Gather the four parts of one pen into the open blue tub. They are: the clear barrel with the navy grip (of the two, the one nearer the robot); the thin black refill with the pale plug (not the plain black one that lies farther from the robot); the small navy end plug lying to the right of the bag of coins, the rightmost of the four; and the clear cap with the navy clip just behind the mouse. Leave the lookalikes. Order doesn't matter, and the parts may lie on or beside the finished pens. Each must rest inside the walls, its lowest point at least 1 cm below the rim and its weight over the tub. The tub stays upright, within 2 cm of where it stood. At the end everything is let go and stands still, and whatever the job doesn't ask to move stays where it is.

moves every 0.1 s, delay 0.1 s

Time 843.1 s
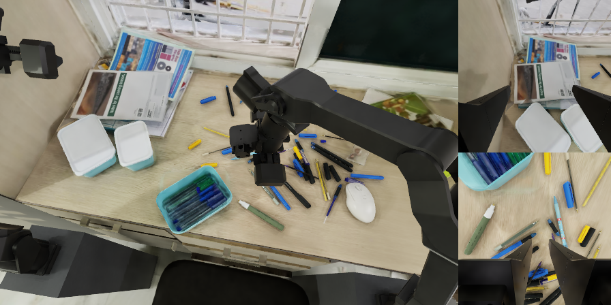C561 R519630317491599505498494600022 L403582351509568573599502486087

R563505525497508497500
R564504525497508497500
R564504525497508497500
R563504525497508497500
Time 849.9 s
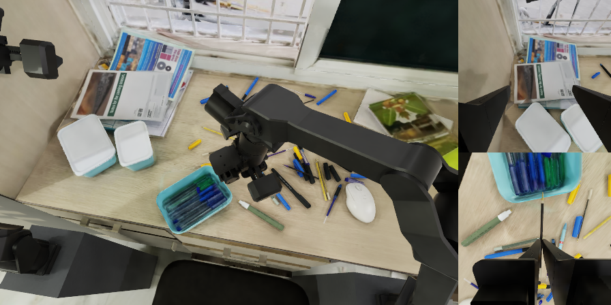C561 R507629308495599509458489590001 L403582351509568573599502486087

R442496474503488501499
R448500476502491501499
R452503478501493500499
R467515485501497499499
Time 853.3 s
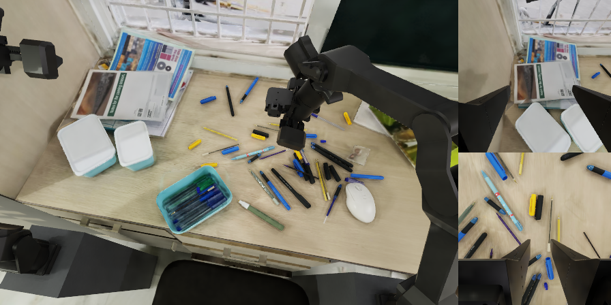C561 R539632344482597516527489596026 L403582351509568573599502486087

R552505541498519506500
R546508537498515504500
R540511533499512503500
R529516524499507502500
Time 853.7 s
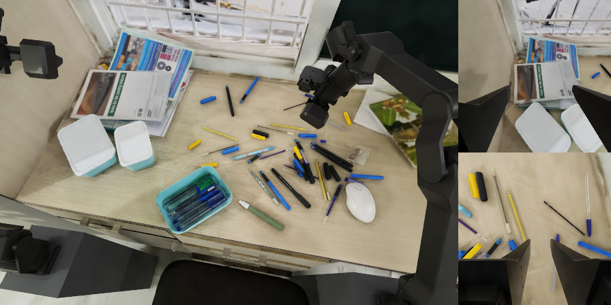C561 R559635360479596519551494586026 L403582351509568573599502486087

R522520517499505502500
R512519509
R504515504
R500508501
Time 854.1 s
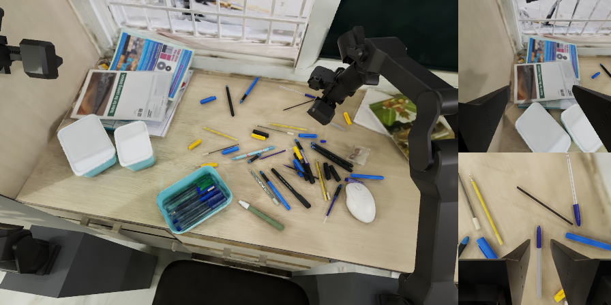C561 R567641366479596519557496582026 L403582351509568573599502486087

R500503499
hold
hold
hold
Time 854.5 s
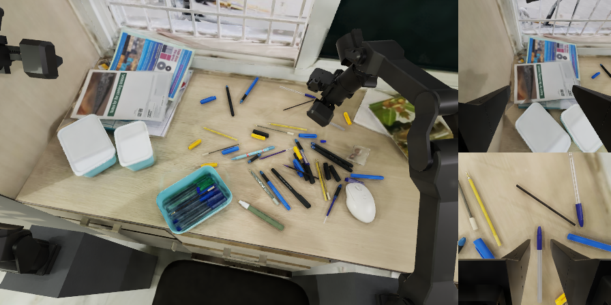C561 R567643366479596519556496583026 L403582351509568573599502486087

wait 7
R499503501500500500489
R498505502500499500489
R498506501
R498507500
R499506501
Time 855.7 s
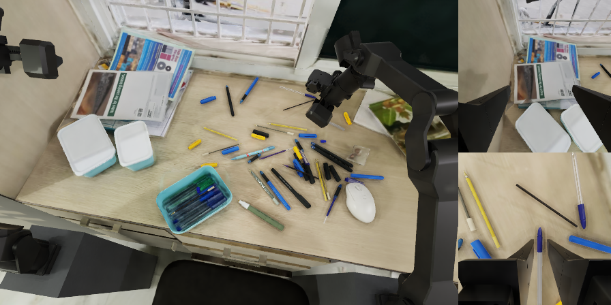C561 R566645366478596519556496583016 L403582351509568573599502486087

R500506500
R500504501
R499505500
R499504500
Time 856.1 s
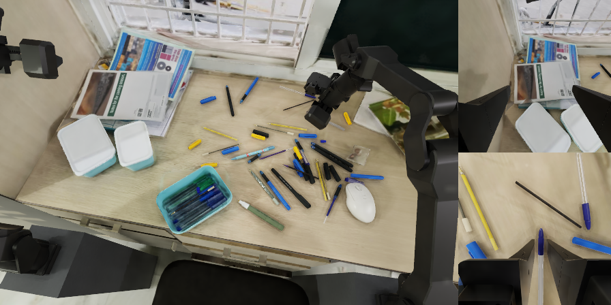C561 R566647366478596519556496583015 L403582351509568573599502486087

R499504500
R500503501
R500502501
hold
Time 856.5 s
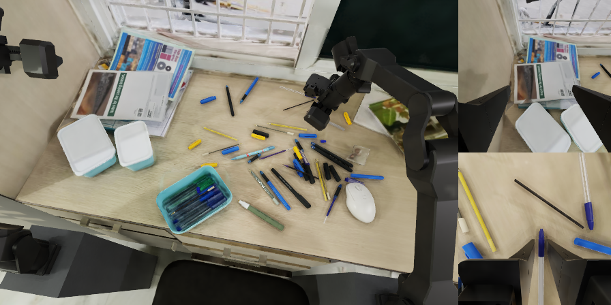C561 R566648366478596519556496583015 L403582351509568573599502486087

hold
hold
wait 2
R500500500500500500484
R499500500500500500484
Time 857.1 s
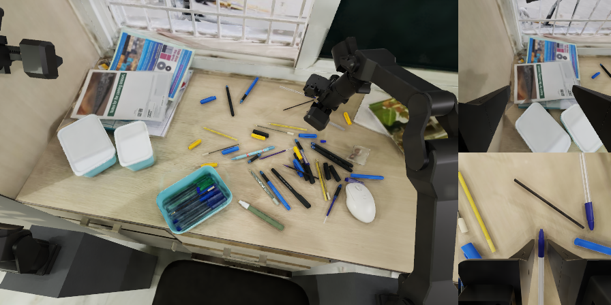C561 R566648366478596519556496583010 L403582351509568573599502486087

R500501499500500500495
R500500500500500500495
hold
R500496500
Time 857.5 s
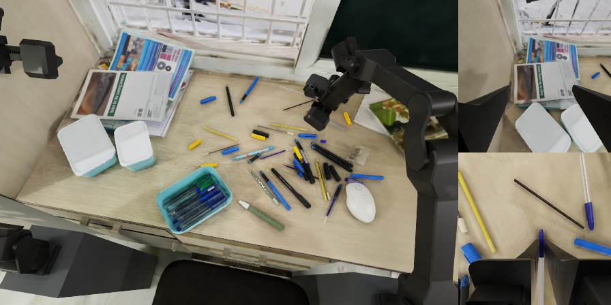C561 R566648366478596519556496583005 L403582351509568573599502486087

R500491500
R500482500
R500476500
R500478501
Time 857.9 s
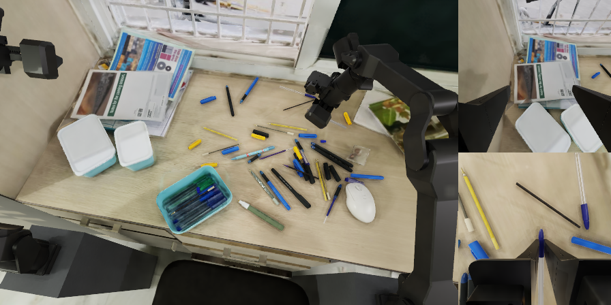C561 R566644366478596518556497583005 L403582351509568573599502486087

R500483501
R500491500
R500497500
hold
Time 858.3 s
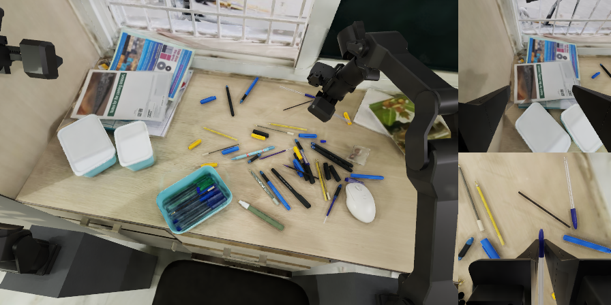C561 R566639367478596519556496583005 L403582351509568573599502486087

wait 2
R494498495
R487498490
R475497480500496500496
R466496472500493500496
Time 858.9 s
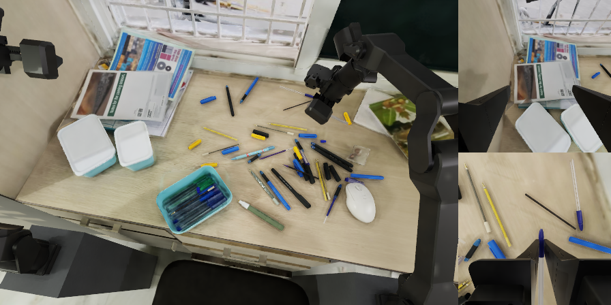C561 R564638365479596519555496583004 L403582351509568573599502486087

R456495463500487500496
R450495459501484500496
R448495456500481500496
R447494456500479500496
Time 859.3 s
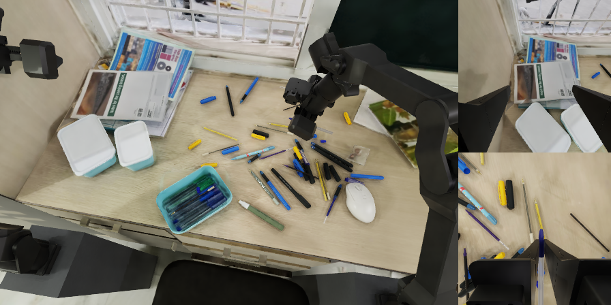C561 R545636349476596515539496592004 L403582351509568573599502486087

R447493456500477500496
R448493456500476500496
R448495455500476500496
R448495455500475500496
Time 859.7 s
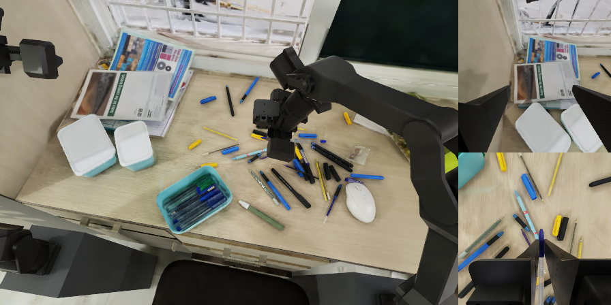C561 R524633332472596506508496600004 L403582351509568573599502486087

R448494455500475500496
R448493456500475500496
R448495456500477500496
R448495456500478500496
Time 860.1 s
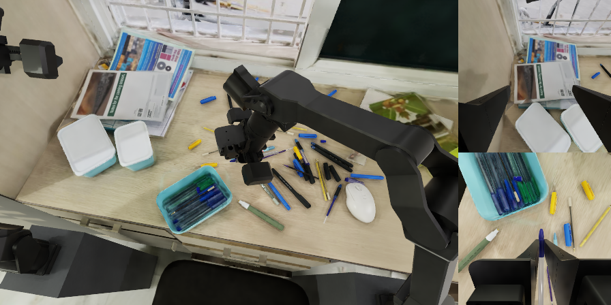C561 R505631316471596497478496597004 L403582351509568573599502486087

R449494457500480500496
R449495457500482500496
R453498461500486500496
R457502464500489500496
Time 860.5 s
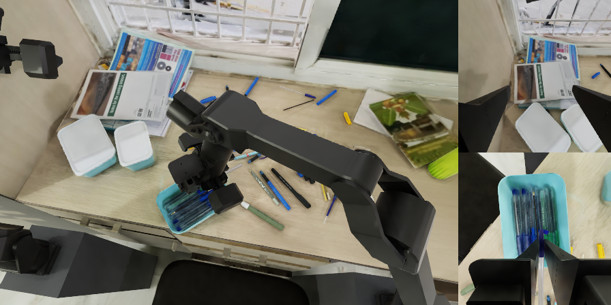C561 R482629297473596489449496586004 L403582351509568573599502486087

R469514474500495500496
R478523482
R490529492
R497528498
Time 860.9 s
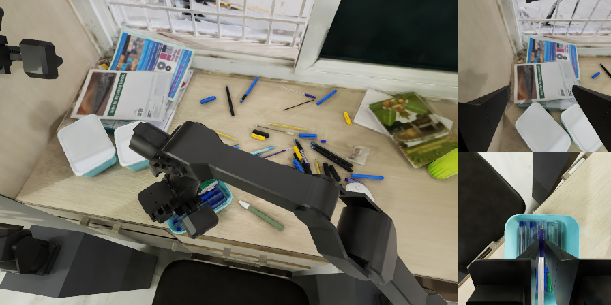C561 R470635287474596487443496582004 L403582351509568573599502486087

R500520500
R501514501
R500506501500500500514
R500503501500500500514
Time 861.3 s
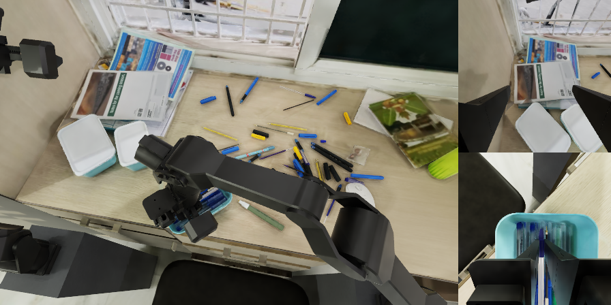C561 R470643286474596487443496582005 L403582351509568573599502486087

R500502500500500500512
hold
hold
hold
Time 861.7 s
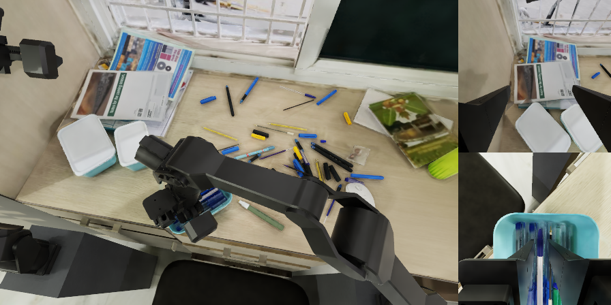C561 R470643287474596487443496582017 L403582351509568573599502486087

hold
hold
hold
hold
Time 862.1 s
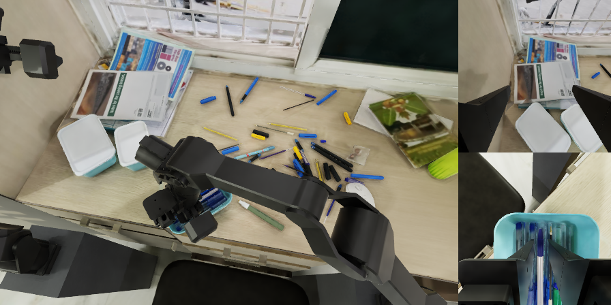C561 R470643287474596487443496582017 L403582351509568573599502486087

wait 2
R500491500
R500483500
R506469502500501500500
R511458504500502500500
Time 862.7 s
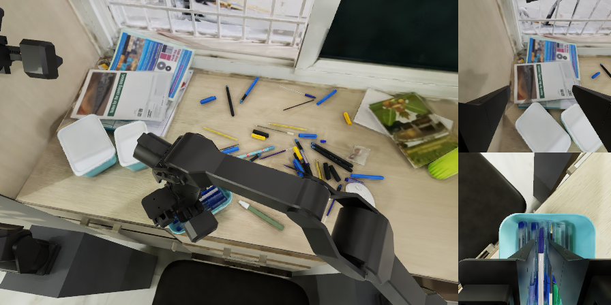C561 R471639286475596486443497582017 L403582351509568573599502486087

R535468509500507498508
R556483514501510497508
R567497517500514495505
R567501518500515495500
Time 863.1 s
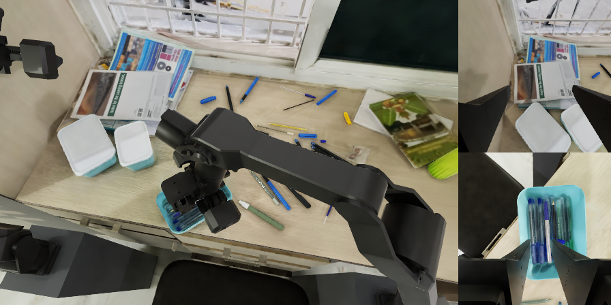C561 R487629291477597489452499588026 L403582351509568573599502486087

R566502516500517495500
R566502516500518494500
R567502517500519494500
R567503517500518494500
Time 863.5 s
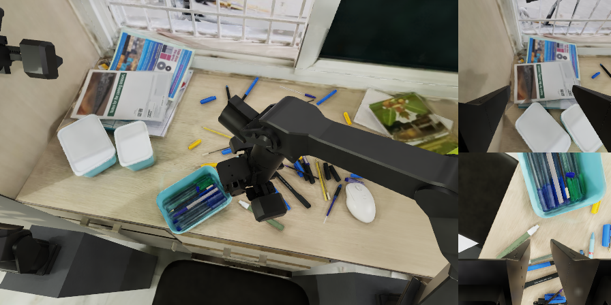C561 R514630297483598493474503596026 L403582351509568573599502486087

R567502517500519494500
R567502517500519493500
R567502516501518493500
R567503516501517493500
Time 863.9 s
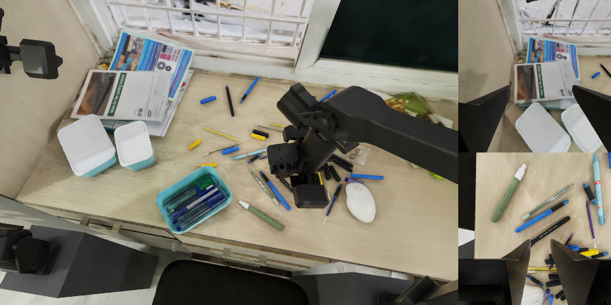C561 R541631303491600496500504600026 L403582351509568573599502486087

R565503516500516495500
R564503516500515495500
R557508514500511496500
R550512512500508496500
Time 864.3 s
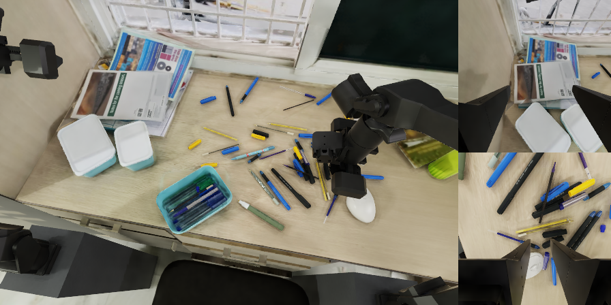C561 R567632309498600497522504597026 L403582351509568573599502486087

R534518509500506498500
R523521506501504499500
R510519503
R503514502
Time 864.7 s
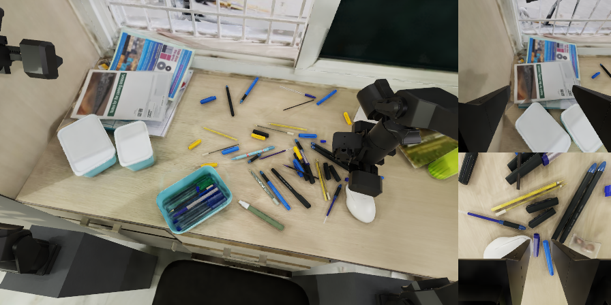C561 R580640312500600497530503595026 L403582351509568573599502486087

R500507501
hold
R499498501
R500498501
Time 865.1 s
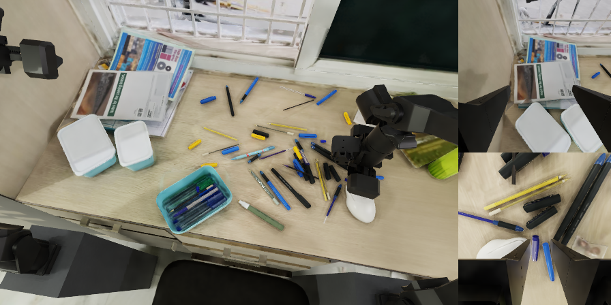C561 R580643312500600497530503595026 L403582351509568573599502486087

R500499501
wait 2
R499503498500504499493
R498506496500507499493
R498508496500507500500
R499508497500504500500
R500507499
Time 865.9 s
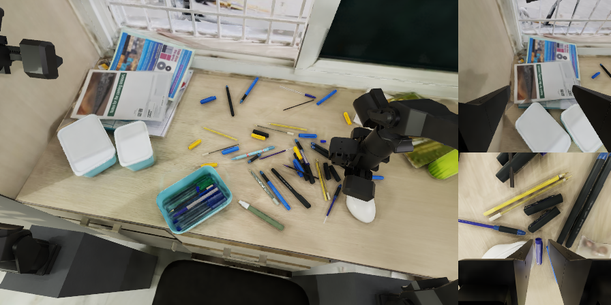C561 R579645311501600497536502593020 L403582351509568573599502486087

R500506499
R500506500
R499506500
R500505499
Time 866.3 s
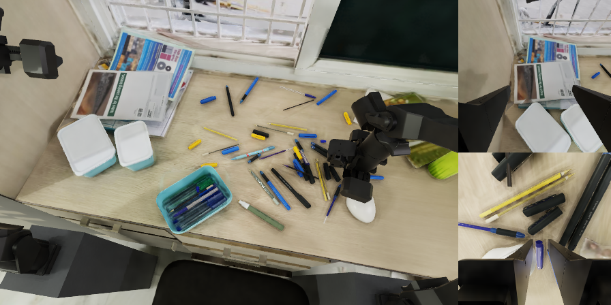C561 R579647311501600497537502593020 L403582351509568573599502486087

R500504499
R500503499
R500503500
R500502499
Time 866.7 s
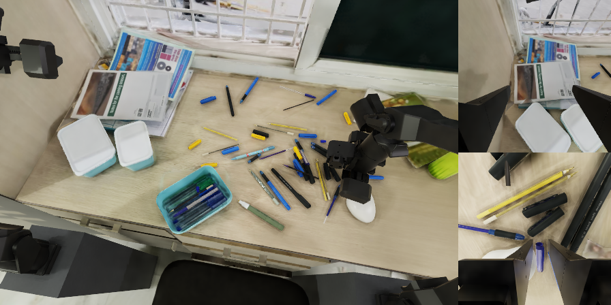C561 R579648311501600497537502593020 L403582351509568573599502486087

hold
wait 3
R499501499500500500495
R499500498500500500495
R500500498500500500494
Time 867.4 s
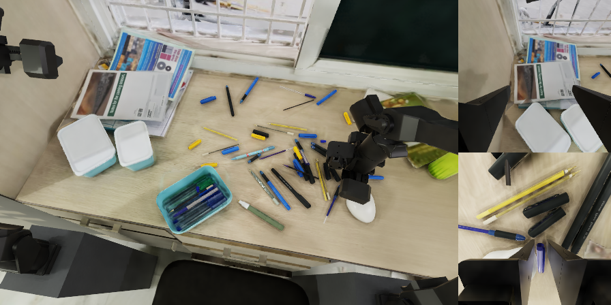C561 R579648311501600497537503593014 L403582351509568573599502486087

hold
R500500499500500500487
R500500499500500500492
R500500500500500500494
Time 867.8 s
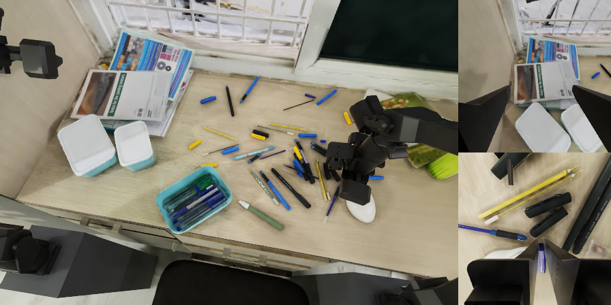C561 R579648310501600497537503593006 L403582351509568573599502486087

R500500500500500500494
R500500500500500500494
R500496500
R500491500
R500483500
R500477501
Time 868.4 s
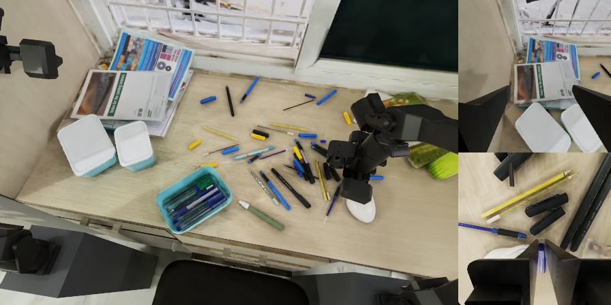C561 R579646310501600497537502593006 L403582351509568573599502486087

R500479501
R500484500
R499492500
R499497501
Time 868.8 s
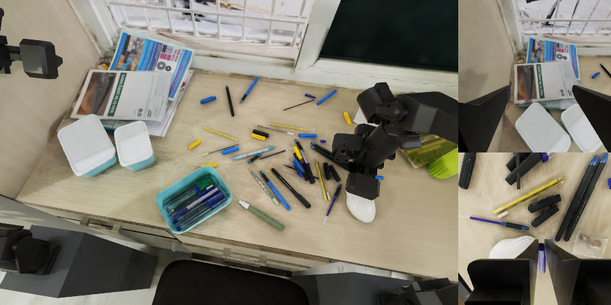C561 R579639310501600497537503593006 L403582351509568573599502486087

hold
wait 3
R492499498
R483498496
R467496492500496501494
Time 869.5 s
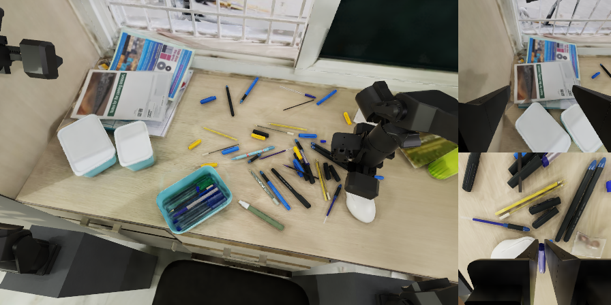C561 R577638310501600497537502593006 L403582351509568573599502486087

R456494490501492501494
R443492487502485501494
R436492486502482501494
R432491485502478502494
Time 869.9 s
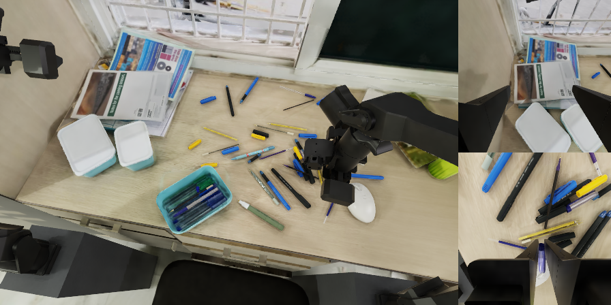C561 R558636306500600499523501597006 L403582351509568573599502486087

R433492485502476502494
R432492485502475502494
R432492484502474501494
R433491485502474501494
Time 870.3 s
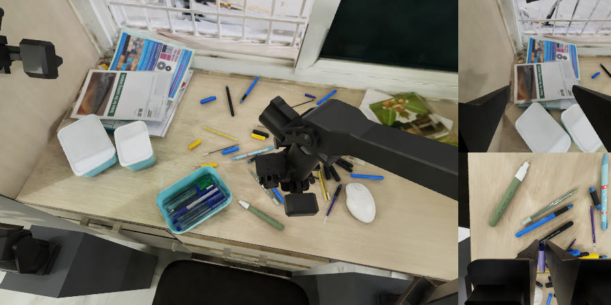C561 R531633300498600501490499599006 L403582351509568573599502486087

R433493485502475502494
R432492486502477502494
R434493485502479501494
R439495486501483501494
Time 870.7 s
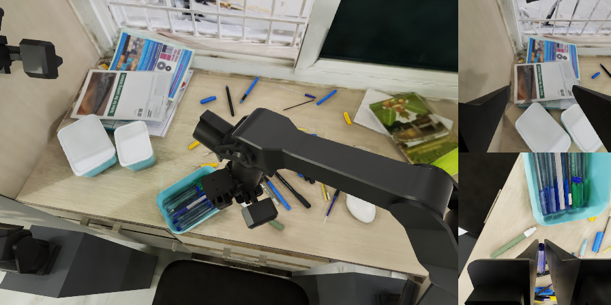C561 R503630294495600503457495590006 L403582351509568573599502486087

R444497488501487501494
R455508491501494501494
R465518492
R481526496
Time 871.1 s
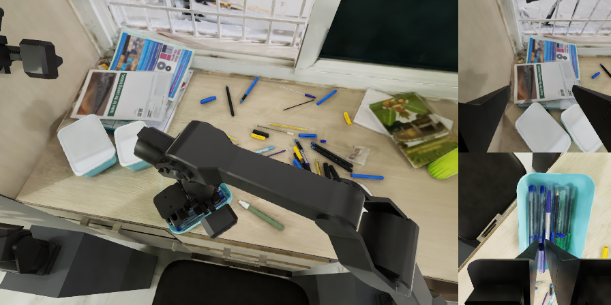C561 R482632289494600503444494582006 L403582351509568573599502486087

R493526499
R500520501
R501515500
R500507500500499500514
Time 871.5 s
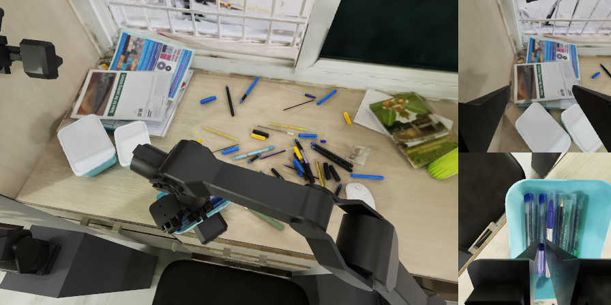C561 R480641289494600503444494583006 L403582351509568573599502486087

R500503500500499500512
R500501500500500500511
hold
hold
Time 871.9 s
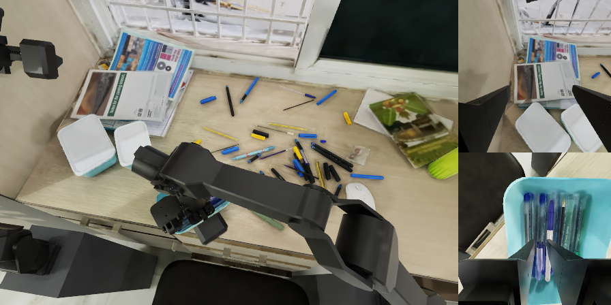C561 R479642289494600503444494583016 L403582351509568573599502486087

hold
hold
hold
R500491500
R500482500
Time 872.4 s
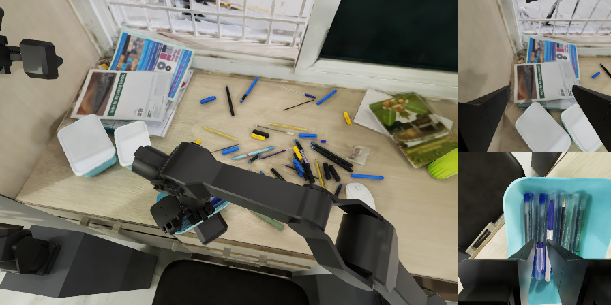C561 R479642289494600503444494583016 L403582351509568573599502486087

R503466499
R506454497
R518455491
R530463485
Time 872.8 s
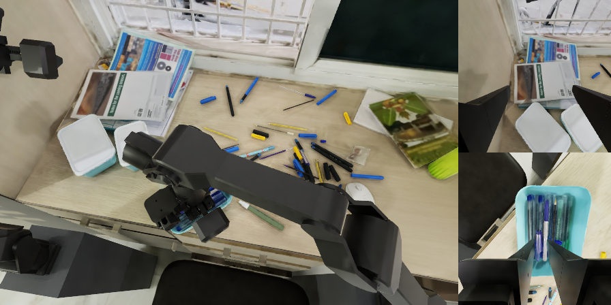C561 R481628288494600503444494583016 L403582351509568573599502486087

R531473484
R527480487
R519486491
R513491494
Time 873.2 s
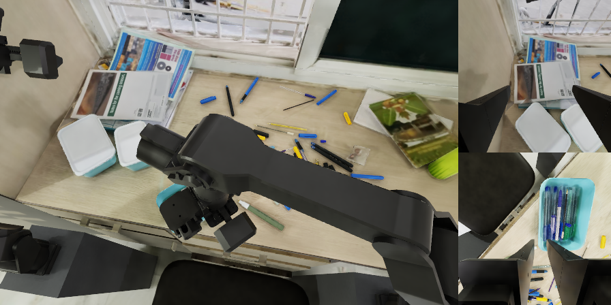C561 R492617282494600503444494583016 L403582351509568573599502486087

R506496496
R502499499
hold
hold
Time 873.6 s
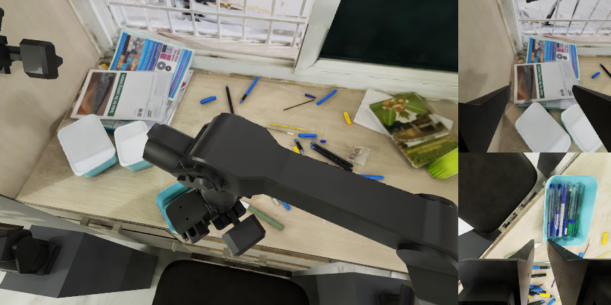C561 R494615281494600503444494583016 L403582351509568573599502486087

hold
hold
hold
hold
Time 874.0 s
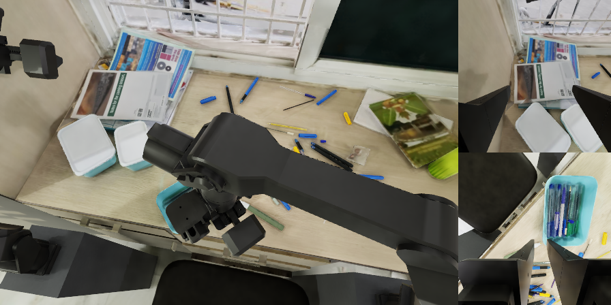C561 R494615281494600503444494583016 L403582351509568573599502486087

hold
hold
hold
hold
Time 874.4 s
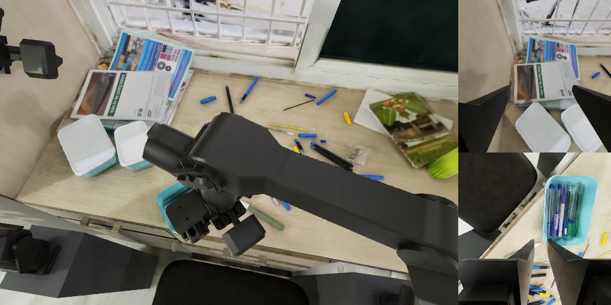C561 R494615281494600503444494583016 L403582351509568573599502486087

hold
hold
hold
hold
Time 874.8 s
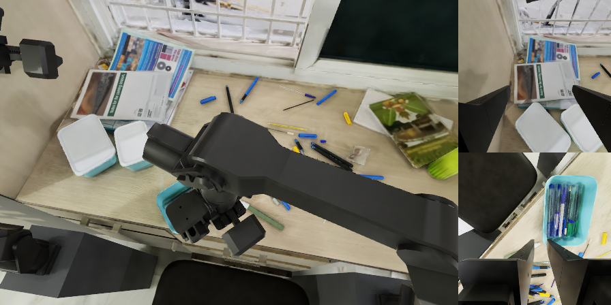C561 R494615281494600503444494583016 L403582351509568573599502486087

done
